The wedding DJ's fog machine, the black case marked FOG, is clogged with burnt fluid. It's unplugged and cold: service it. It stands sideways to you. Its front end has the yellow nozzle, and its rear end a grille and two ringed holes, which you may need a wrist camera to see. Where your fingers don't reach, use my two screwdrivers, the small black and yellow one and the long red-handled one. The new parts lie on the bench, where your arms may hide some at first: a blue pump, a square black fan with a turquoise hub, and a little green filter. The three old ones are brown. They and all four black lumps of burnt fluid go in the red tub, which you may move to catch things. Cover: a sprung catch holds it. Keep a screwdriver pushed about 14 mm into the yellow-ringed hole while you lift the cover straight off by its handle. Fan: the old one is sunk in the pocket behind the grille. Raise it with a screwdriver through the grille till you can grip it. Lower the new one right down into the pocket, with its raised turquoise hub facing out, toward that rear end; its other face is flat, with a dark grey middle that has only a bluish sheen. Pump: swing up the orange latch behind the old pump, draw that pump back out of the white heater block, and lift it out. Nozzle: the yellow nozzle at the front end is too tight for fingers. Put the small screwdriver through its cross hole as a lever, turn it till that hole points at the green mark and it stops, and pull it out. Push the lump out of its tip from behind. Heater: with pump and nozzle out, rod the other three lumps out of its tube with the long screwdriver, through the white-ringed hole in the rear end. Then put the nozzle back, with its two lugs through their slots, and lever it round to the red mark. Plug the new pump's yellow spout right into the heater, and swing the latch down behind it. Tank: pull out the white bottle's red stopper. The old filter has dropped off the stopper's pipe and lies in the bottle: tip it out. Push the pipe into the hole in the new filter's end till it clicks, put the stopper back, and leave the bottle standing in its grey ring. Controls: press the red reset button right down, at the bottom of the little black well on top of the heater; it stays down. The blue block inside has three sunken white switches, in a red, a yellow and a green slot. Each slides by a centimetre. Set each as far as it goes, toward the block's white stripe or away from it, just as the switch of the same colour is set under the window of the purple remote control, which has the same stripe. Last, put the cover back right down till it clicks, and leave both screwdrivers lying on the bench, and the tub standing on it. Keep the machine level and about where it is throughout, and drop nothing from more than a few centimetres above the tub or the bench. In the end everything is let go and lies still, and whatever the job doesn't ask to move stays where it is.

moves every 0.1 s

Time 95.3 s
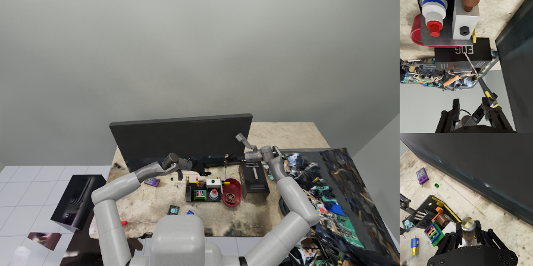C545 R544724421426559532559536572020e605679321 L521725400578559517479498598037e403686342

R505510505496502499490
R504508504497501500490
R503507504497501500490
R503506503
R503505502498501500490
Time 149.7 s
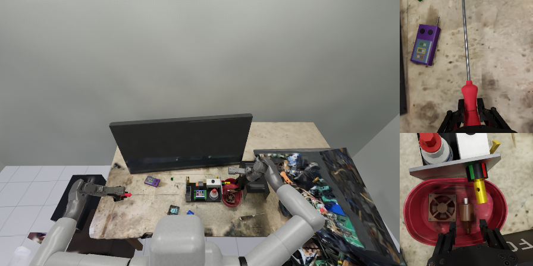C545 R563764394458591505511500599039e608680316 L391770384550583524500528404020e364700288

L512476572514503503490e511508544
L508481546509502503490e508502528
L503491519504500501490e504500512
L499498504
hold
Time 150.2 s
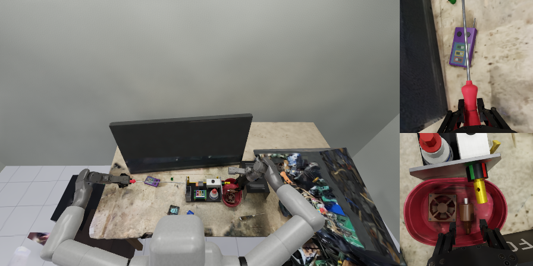C545 R562764394458591505511500599039e608680316 L394763404548581534497541409020e367702300

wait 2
L501501500
L503500500
L505500500
L505500500
L503500500
hold
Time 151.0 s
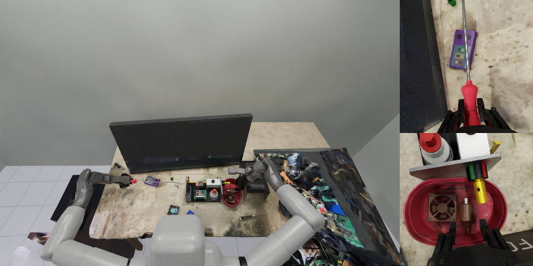C545 R562764394458591505511500599039e609680316 L396763404548580534497541409020e367702300

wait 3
R495499504506498502500
R491499507513496504500
R488499507515496506500
R488499506515496506500
R493499503509497503500
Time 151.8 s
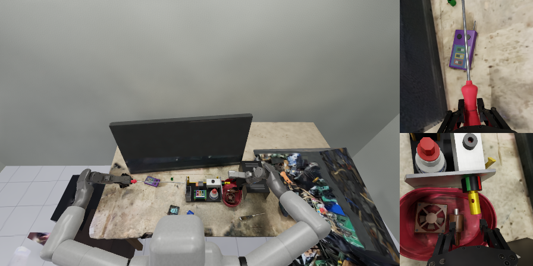C545 R559764397452585520506480598039e612682310 L396763404548581534497541409020e367702300

R493499502507497503500
R492498506510497503500
R493499505509498503500
R496499502505499502500
R496499503505498502500
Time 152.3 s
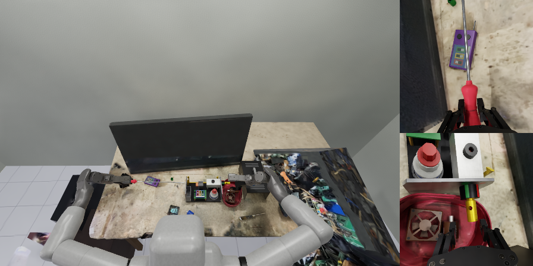C545 R556764398447580529503467594039e614684307 L396763404548581534497541409020e367702300

R494498504507498503500
R494499504508498503500
R494499503507498503500
R497500502504499502500
hold
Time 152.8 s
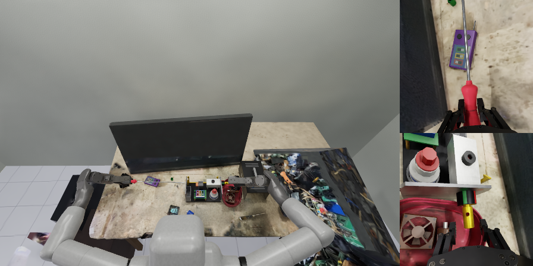C545 R554764400443574535501458591039e615686305 L396763404548581534497541409020e367702300

hold
R499498501
R499498501
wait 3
R498503502 L501501500
R495506504 L502501500
R494509504 L503501499
R495508503 L503502499
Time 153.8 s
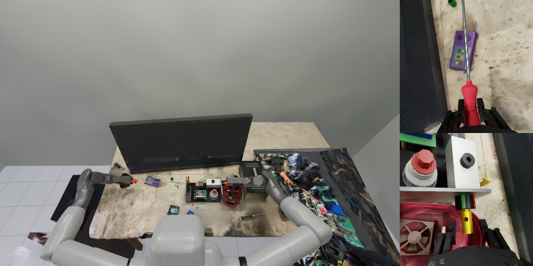C545 R552765401443574536501457590039e614686307 L396763404548580535497541409020e367702300

R498506501 L501502499
R498505502 L503502499
R497506503 L505502500
R497505502 L505502500
R499504501500500500462 L506502499
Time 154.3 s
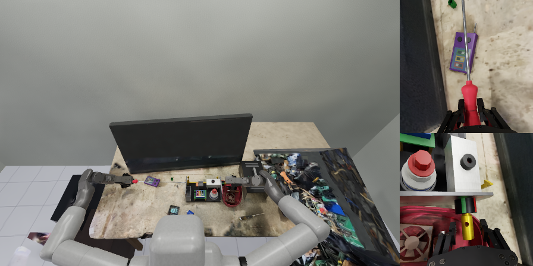C545 R550767402443574536501457590033e613686309 L398763404548580535498541409020e367702300

R500502500500500500462 L507502499
R501502500499500499475 L506502499
R501501500500500499484 L504502500
R501501500500500500484 L505502500
R501501500500500500484 L505502499
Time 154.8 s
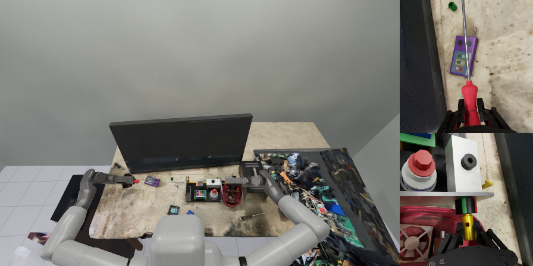C545 R550768402443574536501457590018e613686310 L400764404548580535498541409020e367702300

L505502499
L505502499e500495501
L505502500e500495502
R501500500499500500490 L504500500
L504499500
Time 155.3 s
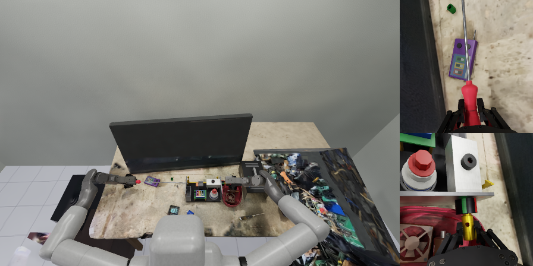C545 R550768402443574535501458591018e613686310 L402764404548581534497541409020e367701300

R503500500501500500490 L503500500
R504500501502500500490
R504500500503501500490
R504500500
R503500500
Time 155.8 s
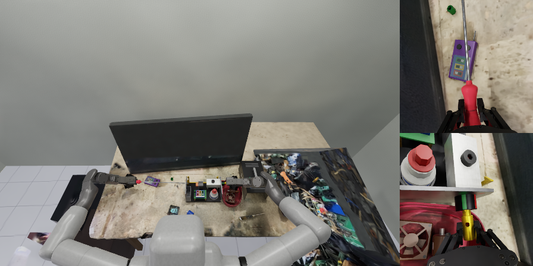C545 R551768402443573538501455589018e614687308 L403764404548581534497541409020e367701300

hold
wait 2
R506500500
R511500500499500500490
R513499500
R512498500498500500490
